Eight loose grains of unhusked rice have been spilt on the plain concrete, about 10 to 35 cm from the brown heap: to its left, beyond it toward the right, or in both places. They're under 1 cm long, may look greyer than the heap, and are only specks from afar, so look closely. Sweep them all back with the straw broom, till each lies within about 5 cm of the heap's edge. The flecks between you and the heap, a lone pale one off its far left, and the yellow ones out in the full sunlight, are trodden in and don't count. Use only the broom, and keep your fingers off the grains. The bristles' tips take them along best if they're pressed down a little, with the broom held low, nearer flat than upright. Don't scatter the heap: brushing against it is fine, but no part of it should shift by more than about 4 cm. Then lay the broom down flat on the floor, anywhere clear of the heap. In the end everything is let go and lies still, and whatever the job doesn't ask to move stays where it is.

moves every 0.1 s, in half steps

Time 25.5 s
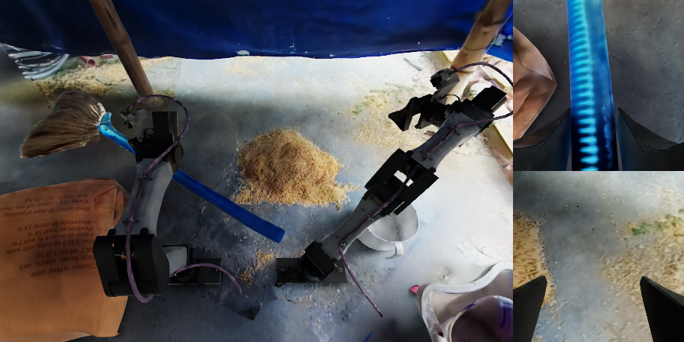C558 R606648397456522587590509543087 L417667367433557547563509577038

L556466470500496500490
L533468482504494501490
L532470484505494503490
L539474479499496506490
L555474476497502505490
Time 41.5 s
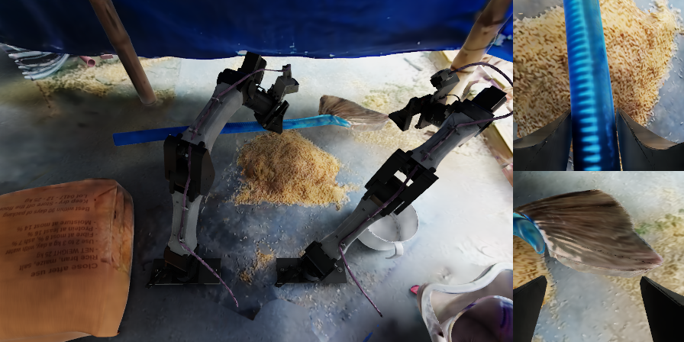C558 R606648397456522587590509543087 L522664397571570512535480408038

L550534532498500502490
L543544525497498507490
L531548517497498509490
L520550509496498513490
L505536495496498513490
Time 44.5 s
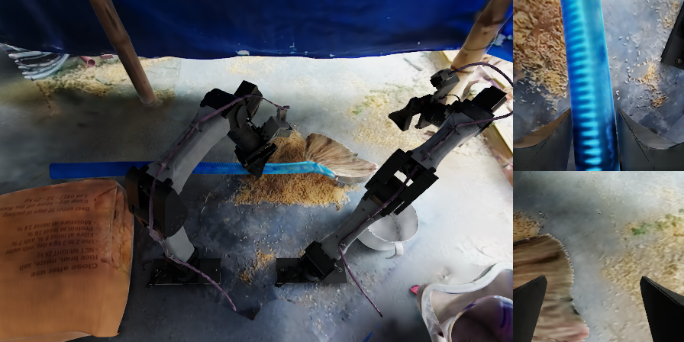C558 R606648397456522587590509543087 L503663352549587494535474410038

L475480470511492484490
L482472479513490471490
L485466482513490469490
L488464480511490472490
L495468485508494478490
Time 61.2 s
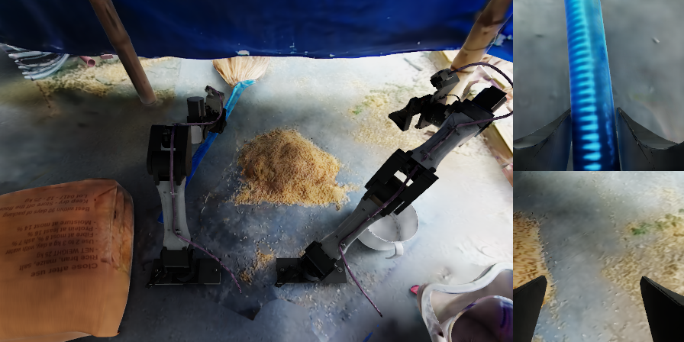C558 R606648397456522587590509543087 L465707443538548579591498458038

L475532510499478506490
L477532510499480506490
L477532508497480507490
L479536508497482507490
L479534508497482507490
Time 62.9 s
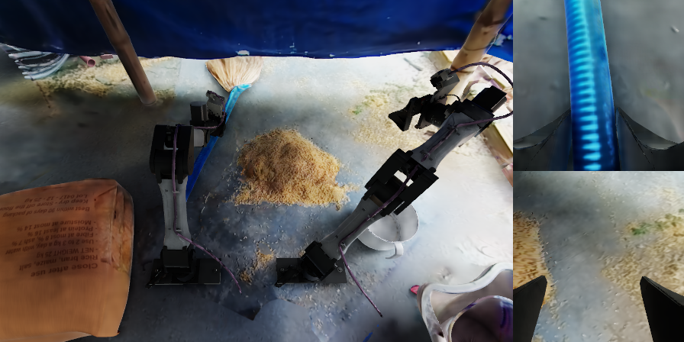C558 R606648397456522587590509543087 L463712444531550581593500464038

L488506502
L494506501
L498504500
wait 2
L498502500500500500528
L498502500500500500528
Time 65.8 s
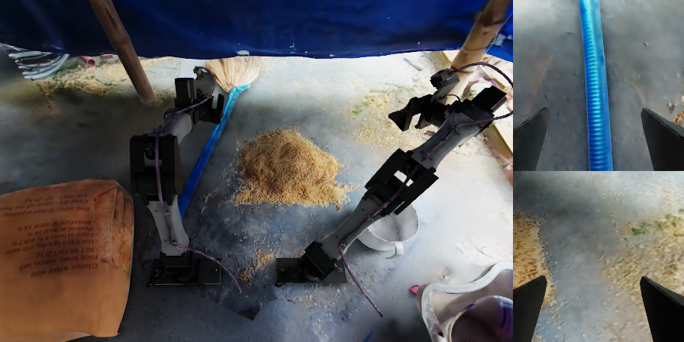C558 R606648397456522587590509543087 L459681433529553580594498467085

L497454494511502502500
L497458496508502501500
L499472496506502501500
L500490498
L500504498
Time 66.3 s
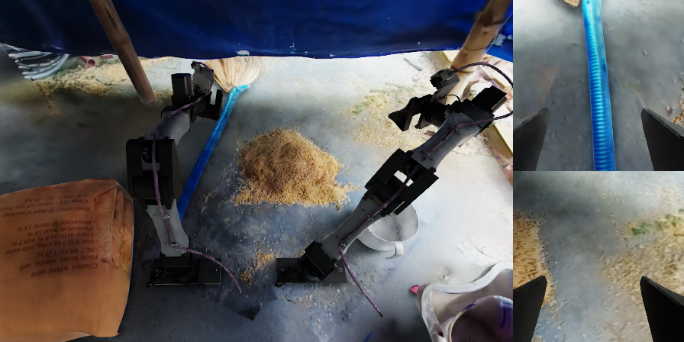C558 R606648397456522587590509543087 L458675433529550582594501466085

L500508500
L500508500
L500506500
L500506500
L500506500
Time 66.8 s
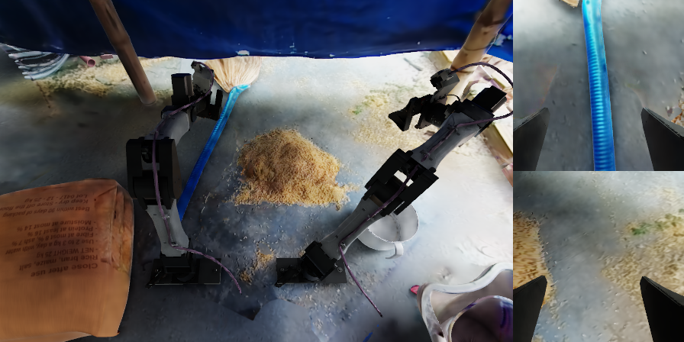C558 R606648397456522587590509543087 L458675433529550582594501466085

L500506500
L500506500
L500506500
L500506500
L500506500
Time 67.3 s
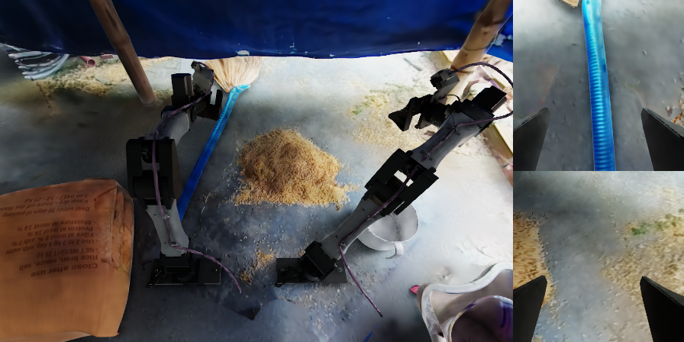C558 R606648397456522587590509543087 L458675433529550582594501466085

L500506500
L500506500
L500506500
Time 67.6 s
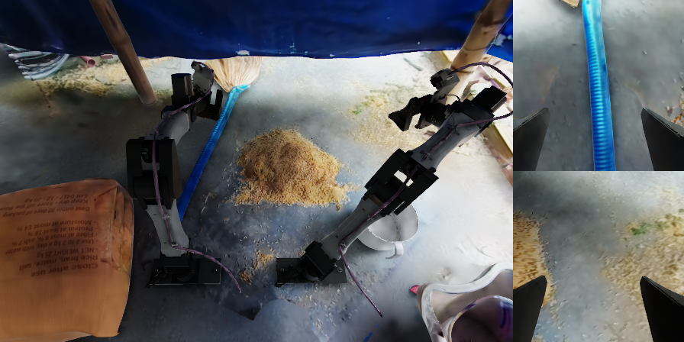C558 R606648397456522587590509543087 L458675433529550582594501466085

L500506500
L500506500
L500506500
L500506500
L500506500
L500506500
done
